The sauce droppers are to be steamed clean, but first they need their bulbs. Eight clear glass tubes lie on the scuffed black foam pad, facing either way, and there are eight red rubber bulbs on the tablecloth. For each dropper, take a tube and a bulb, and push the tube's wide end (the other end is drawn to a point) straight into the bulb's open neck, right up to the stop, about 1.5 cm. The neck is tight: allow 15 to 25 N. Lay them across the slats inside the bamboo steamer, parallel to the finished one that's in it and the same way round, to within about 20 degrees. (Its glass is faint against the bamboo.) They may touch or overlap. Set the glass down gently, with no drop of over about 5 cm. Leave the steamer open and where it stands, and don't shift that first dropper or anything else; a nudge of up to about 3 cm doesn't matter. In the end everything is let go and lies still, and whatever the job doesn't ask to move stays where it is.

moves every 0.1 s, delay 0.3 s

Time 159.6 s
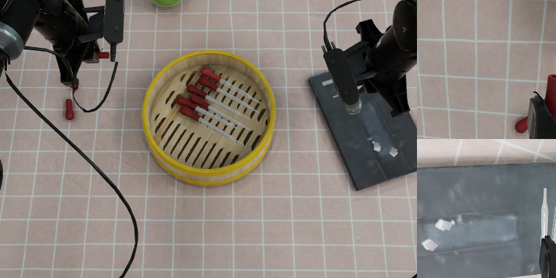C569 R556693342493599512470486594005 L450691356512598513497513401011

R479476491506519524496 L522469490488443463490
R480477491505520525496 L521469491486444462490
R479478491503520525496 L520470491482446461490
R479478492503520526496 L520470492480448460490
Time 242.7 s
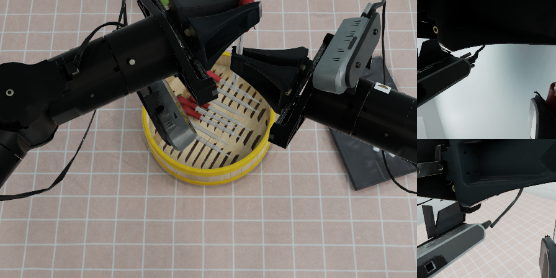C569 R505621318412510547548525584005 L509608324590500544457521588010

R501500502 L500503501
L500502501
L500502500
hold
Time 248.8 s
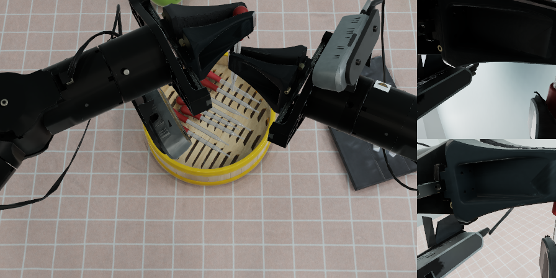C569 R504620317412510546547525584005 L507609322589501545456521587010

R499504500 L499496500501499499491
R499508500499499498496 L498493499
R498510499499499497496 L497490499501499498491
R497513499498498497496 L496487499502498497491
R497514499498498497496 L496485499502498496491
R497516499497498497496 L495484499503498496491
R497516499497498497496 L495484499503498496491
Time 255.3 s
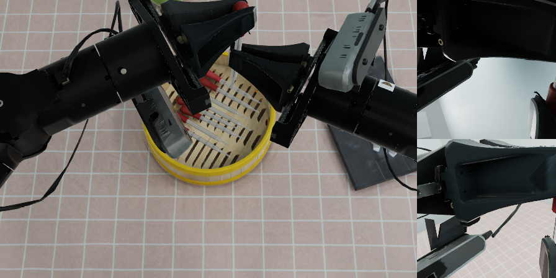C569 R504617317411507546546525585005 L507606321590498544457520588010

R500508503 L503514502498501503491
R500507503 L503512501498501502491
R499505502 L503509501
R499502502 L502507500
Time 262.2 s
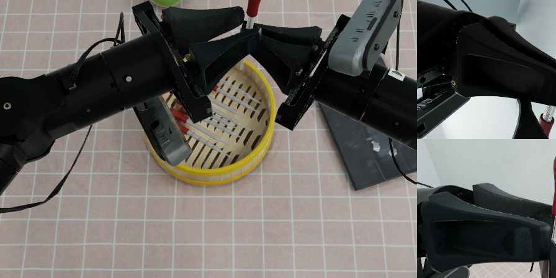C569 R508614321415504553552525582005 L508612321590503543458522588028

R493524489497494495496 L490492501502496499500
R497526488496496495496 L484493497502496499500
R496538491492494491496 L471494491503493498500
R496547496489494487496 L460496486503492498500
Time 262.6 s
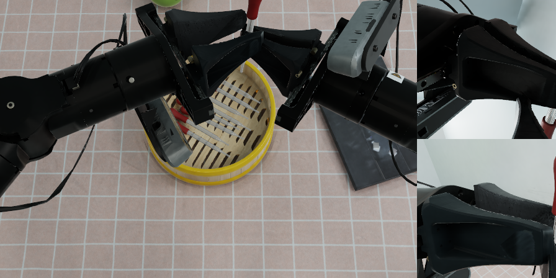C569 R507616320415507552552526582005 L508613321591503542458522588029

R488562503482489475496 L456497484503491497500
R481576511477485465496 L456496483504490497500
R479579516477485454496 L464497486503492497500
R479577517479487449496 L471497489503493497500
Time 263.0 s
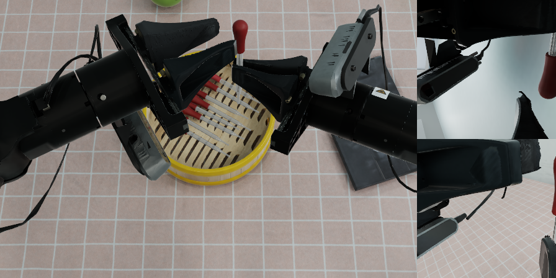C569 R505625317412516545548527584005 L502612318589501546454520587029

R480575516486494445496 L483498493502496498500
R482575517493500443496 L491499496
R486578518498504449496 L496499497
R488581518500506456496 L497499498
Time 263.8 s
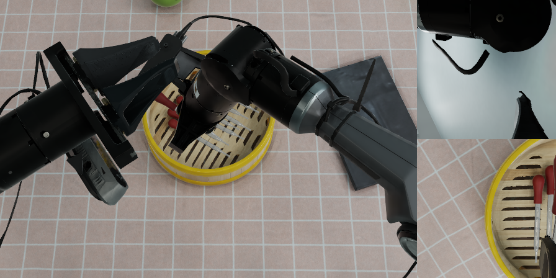C569 R489681324480597510553502585005 L488611313583497556445517582029

R498531505497501495496 L499499499
R497521506498501497496
R497511506
R498505506
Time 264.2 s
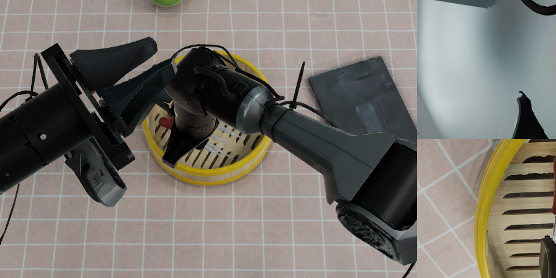C569 R489701324497600502553500585005 L487610312583496556445517582029

R498501505
R498500505
R498500505502501501514
R498500505502501501507
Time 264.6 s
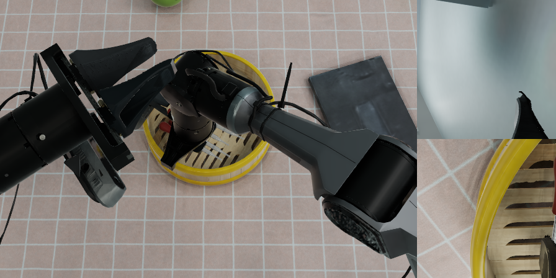C569 R488705324499600500553501585005 L487610312583496556445517582029

R498501504
R499501503
R499500503
R499500502
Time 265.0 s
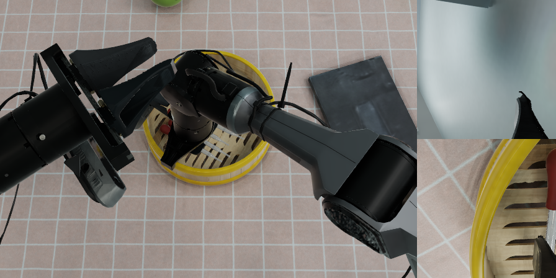C569 R488705325499600500553500585014 L487610312583496556445517582029

R499500502
hold
hold
hold
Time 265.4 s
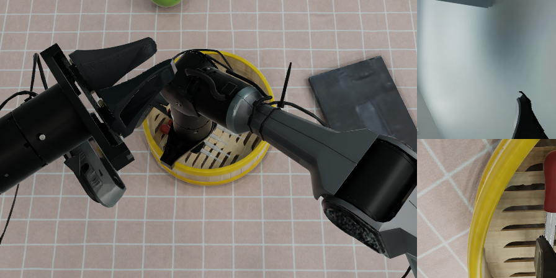C569 R488706325499600501554500584012 L487610312583496556445517582029

hold
R501489500501500502500
R501478500503500504500
R505458503506501507500
R510443504508502509500
R525435509509506510528
R539435513509509510528
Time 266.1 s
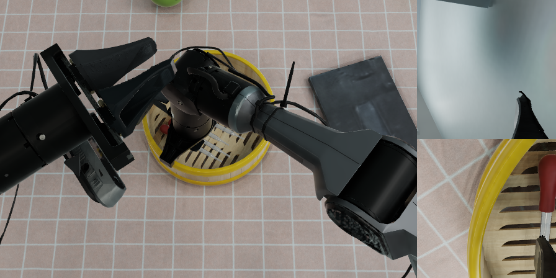C569 R488702326497600503554499584012 L487610312583496556445517582029

R548446516508511508516
R550456517507512506500
R541471513504510504500
R532480509503508502500
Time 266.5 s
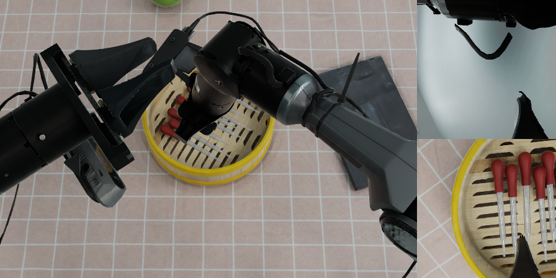C569 R495681330485598515560497580039 L487610312583496556445517582029

R519490503501504501500
R510496498
R505499496
R503500496
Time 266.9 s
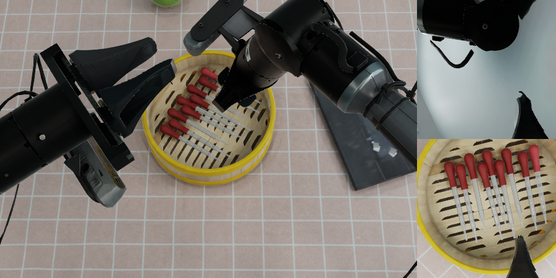C569 R507671336482596522569496572040 L487610312583496556445517582029

R503499496
R503499496
R502499496
R501500497
R501500497
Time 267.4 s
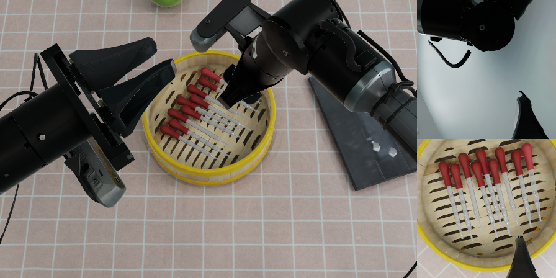C569 R509670336482596523570496571040 L487610312583496556445517582029

R501500498
hold
hold
hold
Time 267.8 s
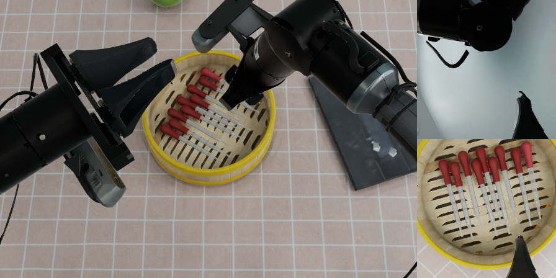C569 R509670336482596523570496571040 L487610312583496556445517582029

hold
hold
hold
hold
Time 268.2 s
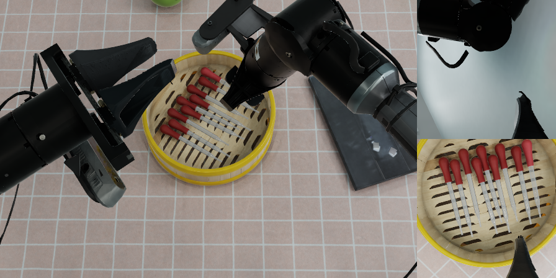C569 R510670336482596522570496571040 L487610312583496556445517582029

hold
hold
hold
hold
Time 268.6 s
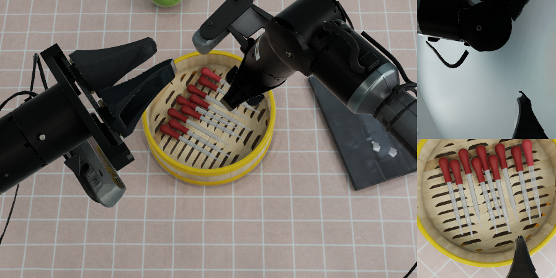C569 R510670336482596522570496571040 L487610312583496556445517582029

hold
hold
hold
hold
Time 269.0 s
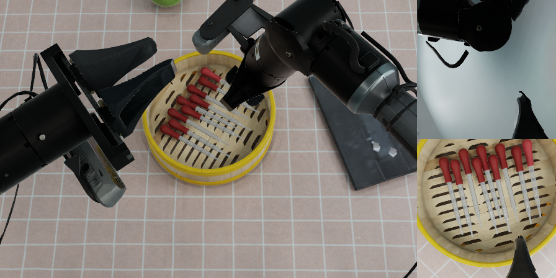C569 R510670336482596522570496571040 L487610312583496556445517582029

done
